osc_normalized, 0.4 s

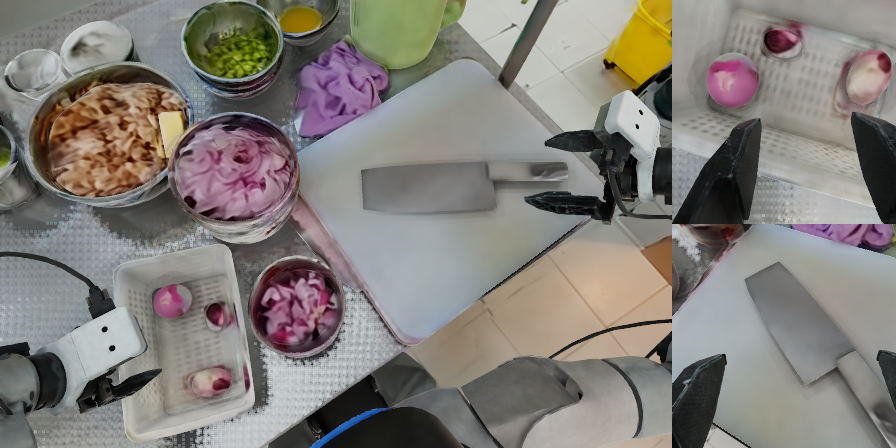R 162 -355 168, 69 40 -59, 45 -89 -8, 82. L 266 149 100, 0 -48 -88, -100 8 -5, 47. Camera 103 -11 618, 30 -21 -93, -57 -82 0

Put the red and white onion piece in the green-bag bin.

[0.000, 0.000, 0.000, 0.000, 0.000, 0.000, -1.00, -0.134, -0.040, -0.045, 0.161, 0.023, -0.326, -0.12]
